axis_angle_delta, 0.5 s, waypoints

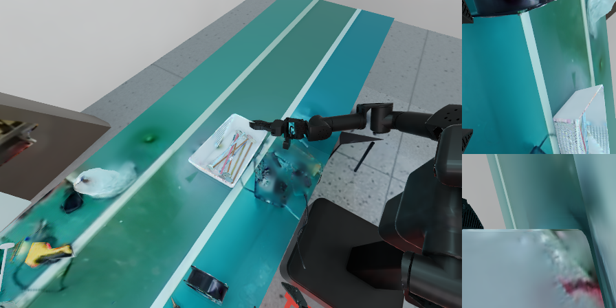R 689 -186 93, 95 12 -30, -4 97 25, 7. L 271 442 146, 77 -32 -56, -37 -93 1, 108. Camera 393 469 947, 29 -43 -86, -83 -55 0

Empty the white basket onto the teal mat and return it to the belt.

right position: -2.1 0.0 5.5; rotation: 0.07 -0.04 1.00 0.1; gripper: 0.0
